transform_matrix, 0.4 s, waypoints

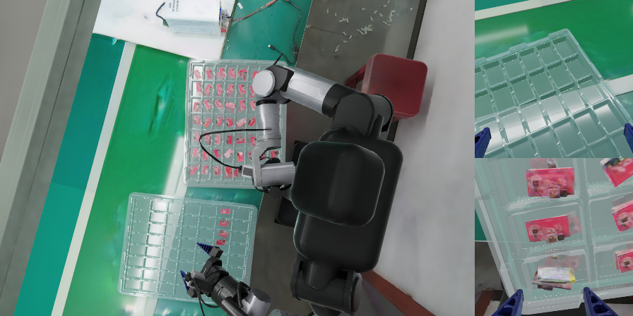R 139 -21 73, -2 0 -100, 7 -100 0, 47. L 343 314 229, 79 -23 -56, -26 -96 1, 103. Camera 262 7 1360, 1 -4 -100, -97 -25 0
right matrix: 0.997 0.075 -0.018 0.139 0.075 -0.997 0.004 -0.021 -0.017 -0.005 -1.000 0.073; gripper: 0.047
left matrix: 0.547 -0.264 0.794 0.343 -0.138 -0.964 -0.225 0.314 0.826 0.013 -0.564 0.229; gripper: 0.103

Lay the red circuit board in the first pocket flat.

right matrix: 0.997 0.048 -0.055 0.132 0.048 -0.999 0.005 -0.024 -0.055 -0.007 -0.998 0.069
